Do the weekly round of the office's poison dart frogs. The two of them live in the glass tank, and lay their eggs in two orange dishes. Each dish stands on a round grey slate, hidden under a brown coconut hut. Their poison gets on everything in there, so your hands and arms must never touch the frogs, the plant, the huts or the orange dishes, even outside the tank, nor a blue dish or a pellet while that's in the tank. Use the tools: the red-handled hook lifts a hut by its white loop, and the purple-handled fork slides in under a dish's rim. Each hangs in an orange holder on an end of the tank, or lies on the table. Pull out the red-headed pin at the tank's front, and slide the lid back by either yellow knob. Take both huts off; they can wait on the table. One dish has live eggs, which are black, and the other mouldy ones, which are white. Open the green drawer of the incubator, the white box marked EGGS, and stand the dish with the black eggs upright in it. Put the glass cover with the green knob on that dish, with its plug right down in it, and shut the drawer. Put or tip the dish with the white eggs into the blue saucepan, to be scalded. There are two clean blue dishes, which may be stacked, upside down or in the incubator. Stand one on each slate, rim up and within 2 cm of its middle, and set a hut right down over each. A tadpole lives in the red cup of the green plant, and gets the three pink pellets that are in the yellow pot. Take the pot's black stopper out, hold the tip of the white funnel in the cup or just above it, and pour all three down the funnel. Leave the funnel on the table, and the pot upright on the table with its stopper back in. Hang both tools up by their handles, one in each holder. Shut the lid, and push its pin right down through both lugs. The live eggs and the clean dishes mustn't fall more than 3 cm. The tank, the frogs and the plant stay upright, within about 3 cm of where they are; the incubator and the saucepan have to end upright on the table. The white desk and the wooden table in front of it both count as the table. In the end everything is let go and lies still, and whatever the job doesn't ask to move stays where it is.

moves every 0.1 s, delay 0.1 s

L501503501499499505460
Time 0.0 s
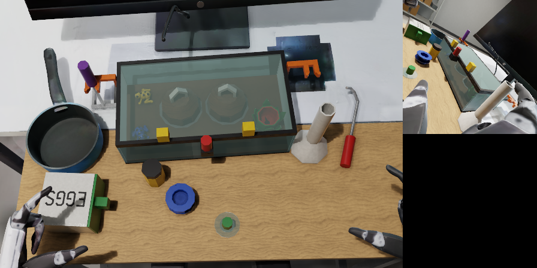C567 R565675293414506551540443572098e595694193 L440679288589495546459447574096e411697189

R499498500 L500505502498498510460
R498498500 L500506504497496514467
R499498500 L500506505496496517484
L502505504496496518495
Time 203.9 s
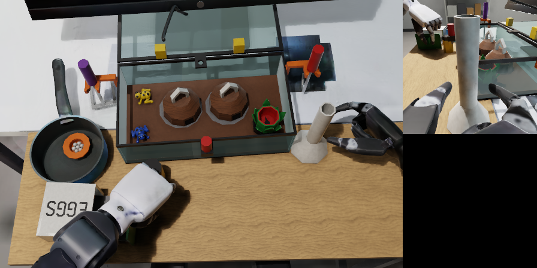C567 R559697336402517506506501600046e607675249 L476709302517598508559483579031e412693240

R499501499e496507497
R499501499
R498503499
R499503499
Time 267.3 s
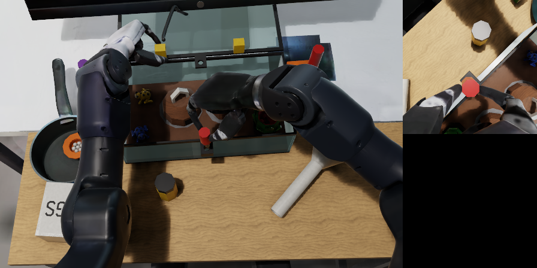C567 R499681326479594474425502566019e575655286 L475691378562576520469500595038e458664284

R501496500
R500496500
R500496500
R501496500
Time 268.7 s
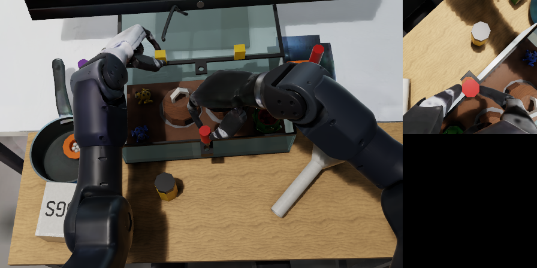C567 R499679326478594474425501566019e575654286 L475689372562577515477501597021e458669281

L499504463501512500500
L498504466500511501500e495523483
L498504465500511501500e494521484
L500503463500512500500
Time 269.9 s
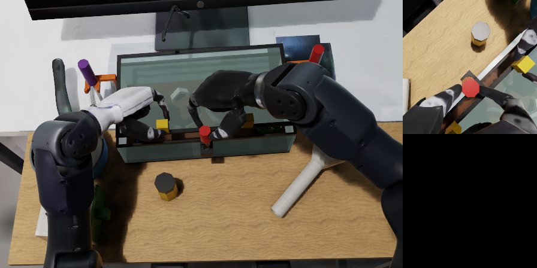C567 R499679326478594474425501566019e575654286 L479689334564576485525499597021e443689265

L495505488499503502520
L495505495499501502520
L496504498499500501510
L499501499
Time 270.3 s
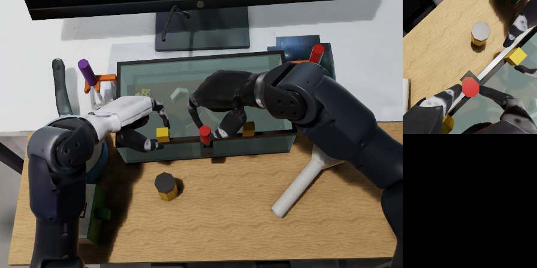C567 R499679326478594474425501566020e575654286 L478690330561577482529500596033e437689263

hold
hold
L499492500
L500483500
L500478501
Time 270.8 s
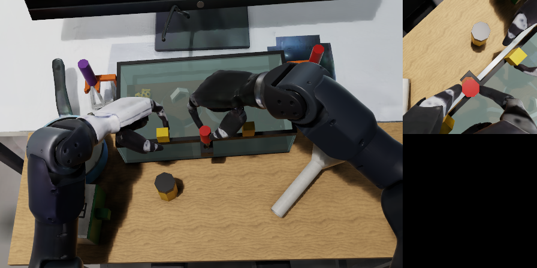C567 R499679326478594474425501566020e575654286 L478689329562576481528501596033e436689263

L500477501
L499486501
L499494501
L500498500
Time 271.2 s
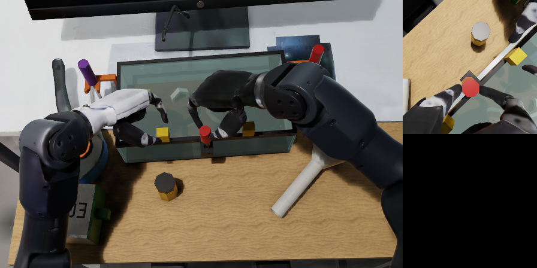C567 R499679326478594474425501566020e575654286 L478683330561577482528500596033e432685266

hold
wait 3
R500503500502500503490
R501506500504500505490
R502509500504500505490
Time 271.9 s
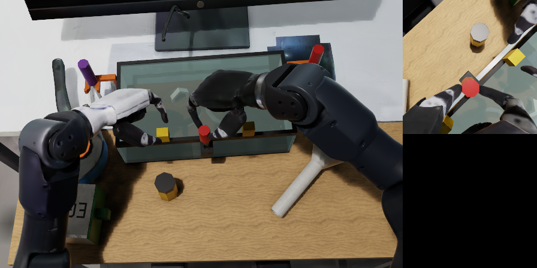C567 R498679326476594475425498566020e575655285 L478683330561577481529500596033e432685266

R502508499503501503490
R502505499502501502490
R501503500
R501501501
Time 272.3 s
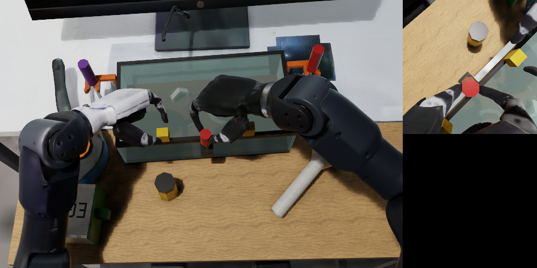C567 R499681326472594478425493566020e578659283 L478683330561577481529500596033e432685266

R500503501
R499504501
R499506501
R499508501
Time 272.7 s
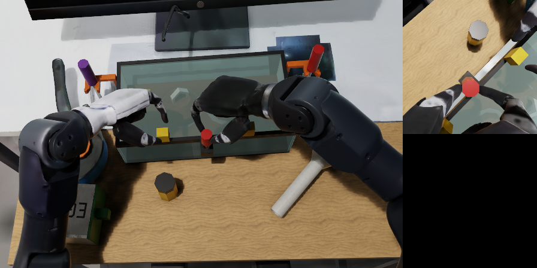C567 R499682326472594479426493567020e578659283 L478683330561577481529500596033e432685266

R498508500
R498509500
R499509500
R499508500
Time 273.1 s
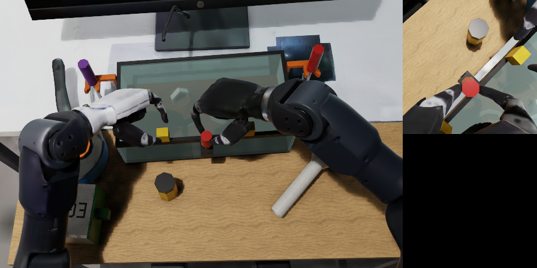C567 R499684326471594479426492567020e578661282 L478683330561577481529500596034e432685266

R499508500
R499509500
R499508500
R499508500
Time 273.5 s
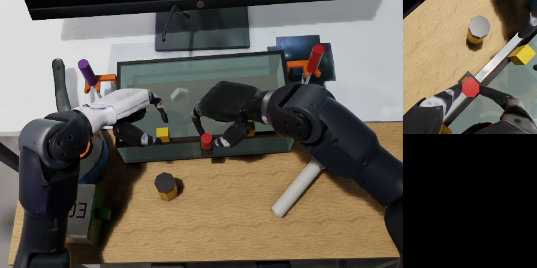C567 R499687326471594479426492567020e578662281 L478683330561577481529500596034e432685266

R499508501
R499508500
R499505500
R499503500
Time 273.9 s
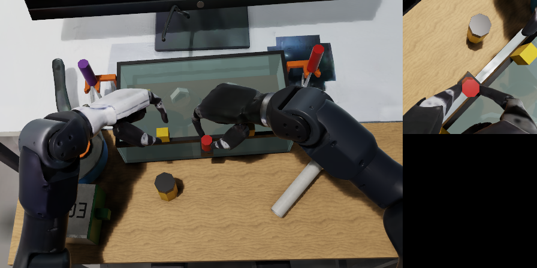C567 R499689326471593479426492567020e578663281 L478683330561577481529500596034e432685266

R500503500
R499503500
R499503500
R500503500
R500503500
R500503500
R500503500499500500529
R500503500499500500529
